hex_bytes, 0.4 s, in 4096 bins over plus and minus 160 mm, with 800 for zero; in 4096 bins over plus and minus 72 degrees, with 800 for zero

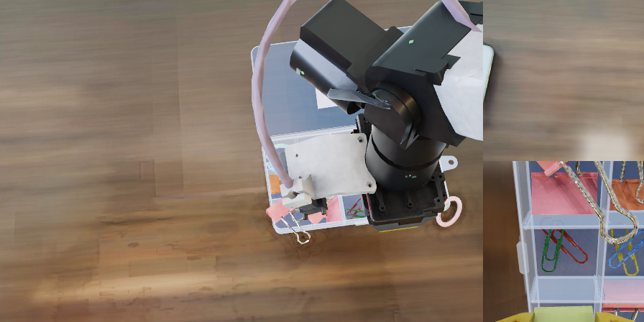R 107 672 229, 1 100 -1, -12 2 99, 23. L -355 386 233, -3 88 48, 100 -1 7, 94. Camera 707, -4 93 37, 100 4 0

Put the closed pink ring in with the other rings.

80580B7DE7FB806801977800800800800800800000
